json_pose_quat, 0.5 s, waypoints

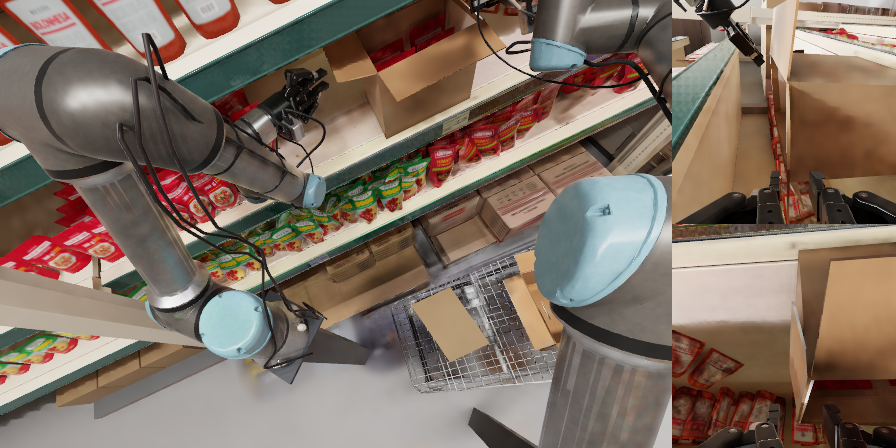R 835 173 273, 55 52 -65, -71 70 -4, 39. L 553 449 254, 96 -25 -15, -14 5 -99, 27. Camera 79 26 771, 27 37 -89, 45 -86 -23
{"right": {"position": [0.835, 0.173, 0.273], "rotation": [0.390, -0.358, 0.836, 0.145], "gripper": 0.039}, "left": {"position": [0.553, 0.449, 0.254], "rotation": [0.401, -0.459, 0.603, -0.514], "gripper": 0.027}}

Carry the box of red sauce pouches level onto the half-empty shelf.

{"right": {"position": [0.835, 0.166, 0.281], "rotation": [0.394, -0.354, 0.836, 0.143], "gripper": 0.040}, "left": {"position": [0.548, 0.449, 0.254], "rotation": [0.402, -0.456, 0.607, -0.512], "gripper": 0.028}}
